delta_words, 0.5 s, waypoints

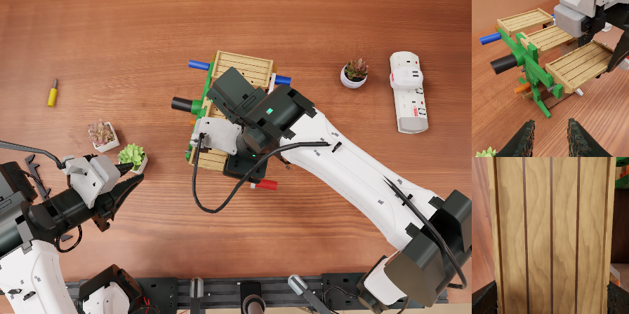R -1 712 218, -24 97 4, 20 1 98, 62. L -182 643 170, 70 41 59, 64 2 -77, 21. Camera 880, -1 95 30, 100 1 0

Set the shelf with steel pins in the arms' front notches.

R right 2 up 1 tipaway 1 cw 1 open 18 L right 0 tipaway 0 open 18
